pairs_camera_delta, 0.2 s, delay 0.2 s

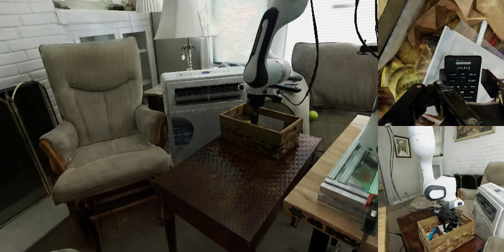R 292 14 1005, 2 92 38, -26 37 -89, 51. Camera 523, -7 -90 -44

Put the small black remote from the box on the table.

position x=+1 y=+0 z=+0 rotation rx=+0.1 ry=-0.1 rz=+0.0 grip=-47
